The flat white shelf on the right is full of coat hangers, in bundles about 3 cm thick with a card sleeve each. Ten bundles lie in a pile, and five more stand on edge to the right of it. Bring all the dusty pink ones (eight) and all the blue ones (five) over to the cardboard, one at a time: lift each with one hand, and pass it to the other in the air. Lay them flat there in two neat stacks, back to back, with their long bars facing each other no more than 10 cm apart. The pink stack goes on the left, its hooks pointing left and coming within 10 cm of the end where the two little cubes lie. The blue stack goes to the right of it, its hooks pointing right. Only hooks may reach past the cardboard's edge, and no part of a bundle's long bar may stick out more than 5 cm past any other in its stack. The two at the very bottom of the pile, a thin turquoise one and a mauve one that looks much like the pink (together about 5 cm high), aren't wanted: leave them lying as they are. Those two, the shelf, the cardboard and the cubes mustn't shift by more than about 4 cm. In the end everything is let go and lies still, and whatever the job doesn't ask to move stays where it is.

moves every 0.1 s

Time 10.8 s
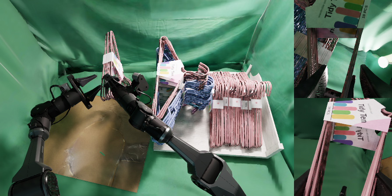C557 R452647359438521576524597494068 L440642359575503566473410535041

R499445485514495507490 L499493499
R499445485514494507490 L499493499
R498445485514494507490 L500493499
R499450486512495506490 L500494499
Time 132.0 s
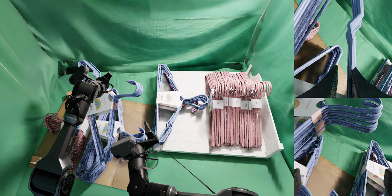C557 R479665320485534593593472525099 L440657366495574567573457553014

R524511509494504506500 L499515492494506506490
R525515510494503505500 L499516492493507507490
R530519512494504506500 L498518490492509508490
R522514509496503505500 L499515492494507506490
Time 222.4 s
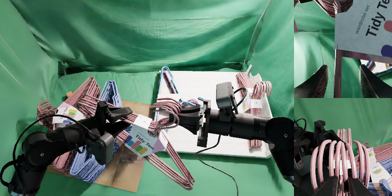C557 R507610303403516520526546585009 L476617308576542550474590465040

L502498500
hold
hold
L500500500499500499461
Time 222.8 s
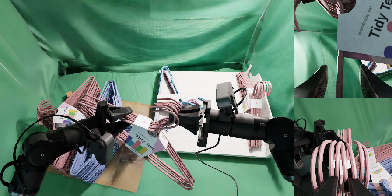C557 R507610303403516520526546585009 L476617308576541550475590464032

L500500500499500500461
L500500500500500500476
L500497499500500499486
L500497499500500499486
L500497499500500499486
L500498500
L500498500
R499501500500499499538 L500498500
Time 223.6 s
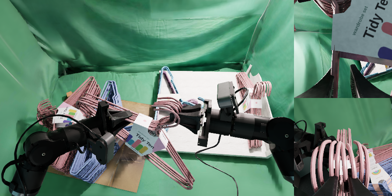C557 R507610303404515521526546585009 L477618308576542550475590464015

R499501500500499499538 L500498500
R500502500500499499528 L499497500
R500508502500500498507 L498493499
R500509502 L498492498502499498490
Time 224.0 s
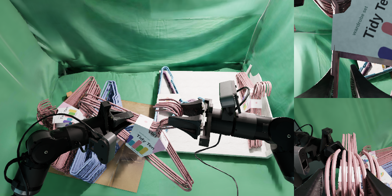C557 R507607303403513521524547585046 L477619308576544548473588462015

R500508502 L499492498502499498490
R500506502 L499493498502499498490
R508506500500500498500 L498492499502499498490
R517506498500500497500 L498491499502499498490
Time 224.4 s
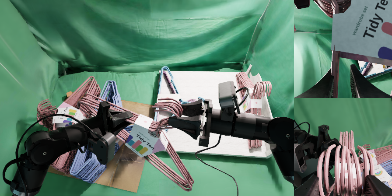C557 R508609303403515521525547585046 L477619308576543549474589463015

R529503494500504499500 L493494502500496497490
R537498490501508503500 L488497505498493496490
R530493488501510502486 L479501510494487494490
R520489489501511499486 L472505514491483492490
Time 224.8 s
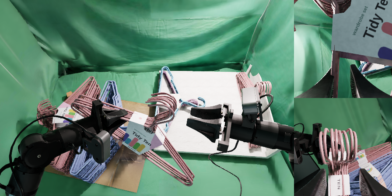C557 R518609301405514529532546583039 L473617309574541553479589460015

R514492494498512496493 L468509516488480491490
R514496501497514494500 L466510517488480491490
R515501508496516494500 L466510516488480491490
R515505511497516494500 L466511516489479491490
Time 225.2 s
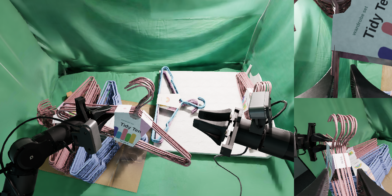C557 R522608300411521540545546577032 L462619314564542565498585447015

R516509514497516494500 L467512514489480490490
R517510516497516494500 L466512514489479490490
R518512518496516494500 L465513514489479490490
R518514520496516493500 L465514514489479489490
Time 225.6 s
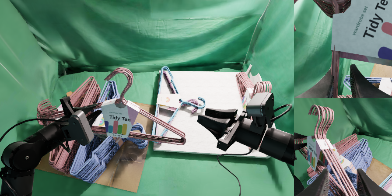C557 R528614304422532554562545564032 L450623318551544574522576439015

R519516521496516493500 L464515514489479490490
R520517521497516493500 L464516513489479490490
R520518523497516493500 L464517512489479489490
R521520523497515493500 L463519512489479489490
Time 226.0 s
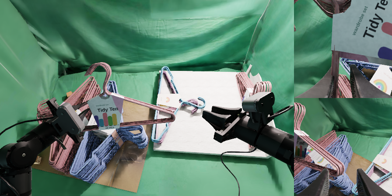C557 R534620310435541563575541551032 L438627322538548579545566439015

R521520524497515493500 L463520512489479489490
R521522524497515493500 L462520512489479489490
R521523525497516493500 L461522513488479489490
R522524527496516493500 L461523513488479489490
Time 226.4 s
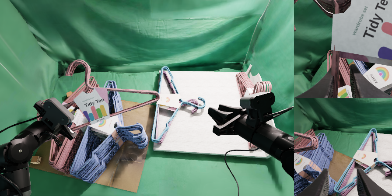C557 R541626315449548571586536537032 L426631325524552582565554447015

R522524527496516493500 L460524512488479488490
R521523527497516493500 L460524510488479488490
R521525527497516493500 L459524509489479488490
R522525527497516492500 L459524507489479488490
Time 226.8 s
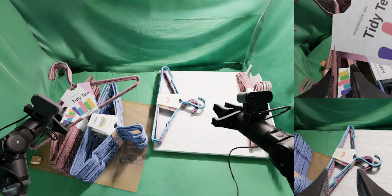C557 R548635321466556575593530521032 L413637328511559580583539459015

R522526527497515492500 L459524506490479489490
R522525527498515492500 L459523505490479489490
R521525526499515493500 L460523504490480489490
R521526526499515492500 L460523503491479488490
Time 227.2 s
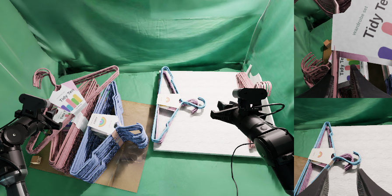C557 R556644328484562577598521503032 L400644330500566575594526478015

R521526526498514492500 L463525501491480488490
R521527526498514492500 L465527500491480488490
R520525524499513492500 L471528499491482488490
R518523521500512493500 L477526499492484489490
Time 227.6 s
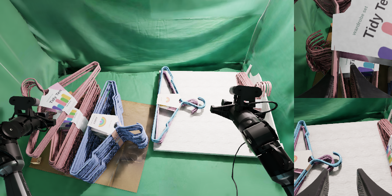C557 R563652334502566576598512487032 L390652331493573568599512498015

R514519518500510494500 L483522498493487491490
R508511512501506496500 L490515498495492494490
R506509510501504497500 L494514498495494495490
R505508510501503497500 L497515497495495495490
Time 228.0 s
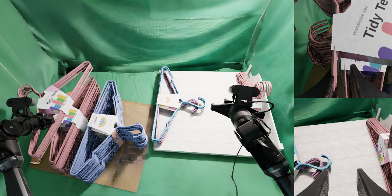C557 R566657337510566575598508480032 L387656331491576564600505508015

R505509510500504497500 L498516497495495495490
R505509510500504498500 L499516496495496495490
R505508508500503498500 L499516496495496496490
R505508508500503498500 L499515497495497496490
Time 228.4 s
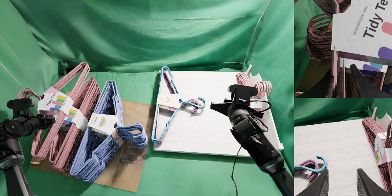C557 R568659339514566574597506476032 L386659331492578562599500513015

R505508508500503497500 L499515497495497496490
R505507508500503497500 L499515497495497497490
R504505506 L499512496495498498490
R502503504 L499509496496499499490
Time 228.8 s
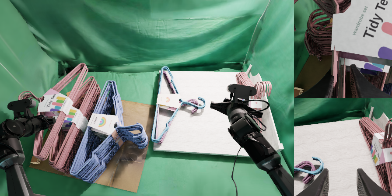C557 R569661340517566573596504474032 L386661331492580560598497517015

R501503503 L500507497497500499490
R501502503 L500506497497501500490
R501503503 L500506497497501500490
R501502503 L501506497497501500490
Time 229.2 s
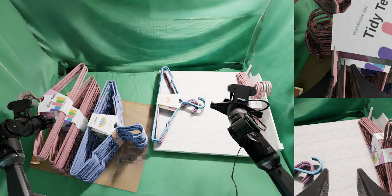C557 R569661340518566573596503474032 L386662331492580559598497517015

R501502502 L501506497
L501505498
L500503499
hold
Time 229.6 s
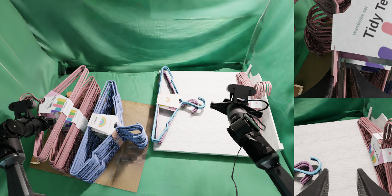C557 R569661341519566573596502473032 L386663330492581557598498517015

hold
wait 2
R514498501501498500500 L501512500
R528496502501496500500 L501524500
R539494502501494500500 L501529501
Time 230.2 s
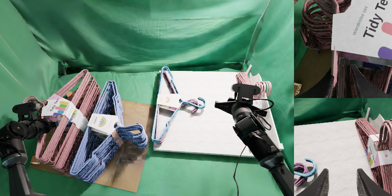C557 R575662342518566573597502475032 L386669329493583555599498516015

R541491502501493501500 L500524503
R536491502502493501500 L500516505504500501490
R535492504502493501500 L500509505505499501490
R536491506503493501500 L500506505505499501490
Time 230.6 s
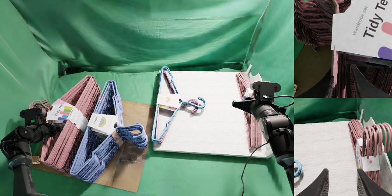C557 R590662342513567573598503481032 L386677329493583555599498516015

R530491506503494500500 L500502504504499500490
R530494512504493500500 L500498503504500500490
R532497516503493500500 L500497502
R525497514503494500500 L500497502
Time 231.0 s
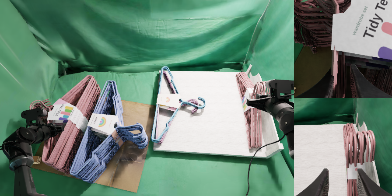C557 R601662346508566575599503487032 L386678330493582556599498515015

R523500518503496501500 L500497502
R523504521502497501500 L500497502
R520509526502498501500 L500497502502499500526
R515512528 L500498502502499500526
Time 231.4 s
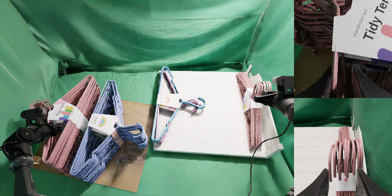C557 R609667352505566575599504490032 L386676330492580559599498516029

R508512529 L500499500501499500520
R505511529 L502505498
R503508527 L503503495496501499500
R501507525 L504497492495502499500
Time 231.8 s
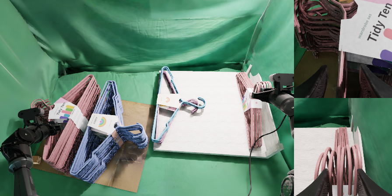C557 R612674360505566575599504490032 L386675331491579560598497518040

R499505522 L504485488496502499500
R498504521 L505476484496502500500
R498499514 L504475486497506504500
R498495509 L502479489499509508500
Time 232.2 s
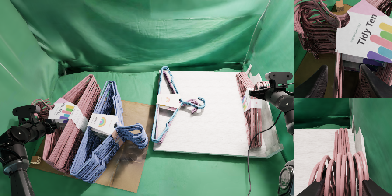C557 R612677365505566575599504490032 L387667329492578562599497516040

R498492505 L506481491500514512500
R498491504 L512480492501517513500
R497491504502499500468 L520479493502519512500
R497492503502499500468 L526479493503520511500
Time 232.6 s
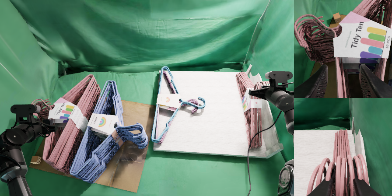C557 R612677366505566575599504490013 L390657327492573568599512500040

R498493502502499501483 L532481493503521511500
R498495501501500501492 L535482493503522511500
R497486501502500500492 L537483493503522510500
R497477501502500500492 L538485492503522510500
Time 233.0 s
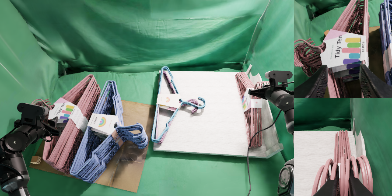C557 R612676366504566575599504490009 L400649326499566575595524480040

R494466500 L539485491503521510500
R491455500 L540485490504521510500
R491445499506499501492 L537488489503520509500
R492437497510498503492 L534489489503519509500
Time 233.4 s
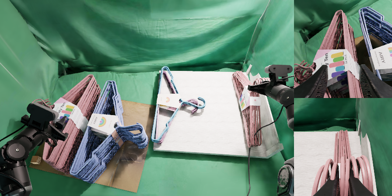C557 R608670367500568573599507493009 L412642323509560579586536463040

R494441496511498502492 L527494491501516507500
R486443492511496503492 L524495492501514507500
R480445488510494504492 L524495492502514507500
R474445484510492505492 L525494491502514507500
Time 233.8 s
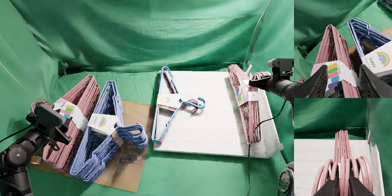C557 R602660366492565576599513500009 L419638321516556581577544454040

R480454487509495504492 L518498493500511505500
R477457486508494504492 L517499492500511505500
R473459484508493504492 L519498491501512506500
R466458481508491505492 L523495490502514507500
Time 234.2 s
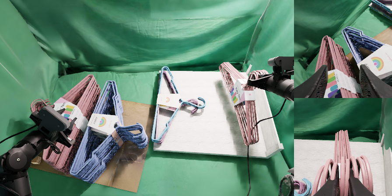C557 R595653362482562576598518508009 L425635319522553582569550448040

R472462484508493504492 L517498492500511506500
R470465483507493505492 L517498492500511506500
R468466480506492505492 L518498492501512506500
R463466477506490506492 L521496490502514507500
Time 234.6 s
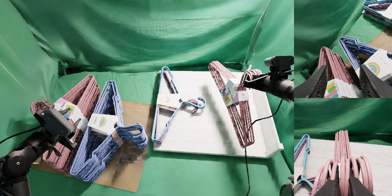C557 R585647358472560575596523517009 L430632318528551581560556444040

R471470481506493505492 L516499492501510505500
R470471480506493506492 L517499491501511506500
R468471479506492506492 L518499491501512506500
R463469475506491507492 L520497490502513508500
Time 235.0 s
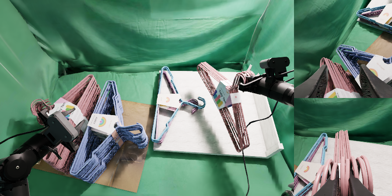C557 R576643353462557573593527527009 L435629316535548580551562441040

R471472480506493506492 L515499492501510506500
R470472479506493506492 L515499492501510506500
R469471477506492507492 L515500491501511507500
R464470473506490508492 L519498490502514508500
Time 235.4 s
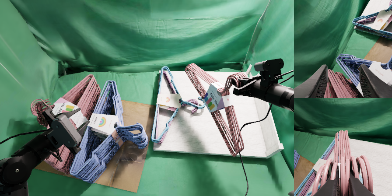C557 R566639348453554570588530536009 L440626313541546579542567439040

R471473478505492507492 L514501491501511506500
R470472477505492507492 L514500491501511506500
R469472475505492508492 L516500490502512507500
R465470471506490509492 L519498489503513508500
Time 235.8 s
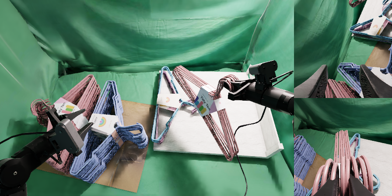C557 R557635343444550566583534545009 L445624311547544576531572439040

R472473476505493508492 L514501492501510506500
R471473475505492508492 L513501492501510506500
R470472474505491508492 L514501491502511507500
R466470470505490510492 L517500489503514508500
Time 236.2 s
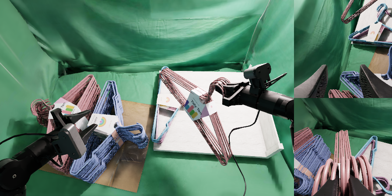C557 R547631337435545561576536554009 L449621309553542573522577440040

R473474475504492509492 L513502492501511506500
R473473474504492509492 L514502492501511507500
R471473472504491509492 L516502491502512507500
R466471468504489510492 L517501489503513508500
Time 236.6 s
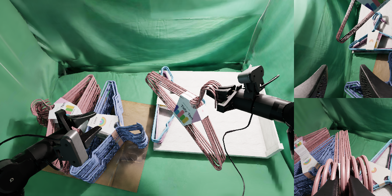C557 R538627331427541555568539562009 L454618305560540569512581443040

R474475473504491509492 L511504492501509507500
R474474472503491510492 L511504492502510507500
R472474470503490511492 L512504492502511508500
R468472466503488511492 L515504491503513509500
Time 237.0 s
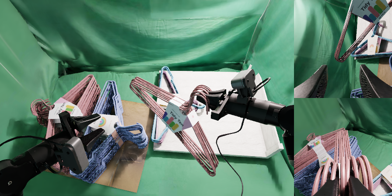C557 R529623324419535546558541570009 L457616302565538566502585448040

R476475472503491510492 L513505493501510507500
R477474471503491510492 L513506494501510507500
R475474468503490511492 L513506494502511507500
R473473466503488511492 L514505494503512508500
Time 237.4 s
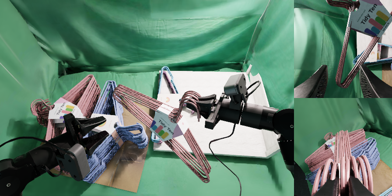C557 R520620317412530536546543577009 L461614299570537561494588453040

R479474472502491510492 L511507496501510508500
R483475475502493510492 L511507496500509507500
R486475476502494509492 L510508497500508506500
R487475478502494509492 L509508497500508506500
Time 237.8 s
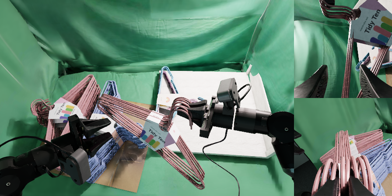C557 R513617310407526527536544582009 L464613297574537556487590458040

R489476480501495509492 L507508498500507506500
R492476483502497509492 L507508498499506506500
R494477485502498509492 L506509499499506505500
R495477487502498508492 L505509500499505505500
